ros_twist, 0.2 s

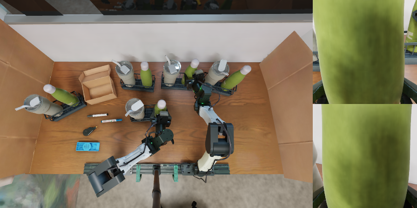R 572 -212 181, 95 27 -16, 28 -96 1, 70. L 335 -21 190, 98 -2 -22, -3 -100 -7, 69. Camera 149 2 981, 27 0 -96, 0 -100 0

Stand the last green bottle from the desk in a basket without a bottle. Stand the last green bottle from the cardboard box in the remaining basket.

right_twist: {linear: {x: 0.001, y: 0.002, z: 0.004}, angular: {x: 0.00, y: 0.00, z: 0.00}}
right_gripper: {position: 0.030}
left_twist: {linear: {x: 0.000, y: 0.000, z: 0.000}, angular: {x: 0.00, y: 0.00, z: 0.00}}
left_gripper: {position: 0.028}
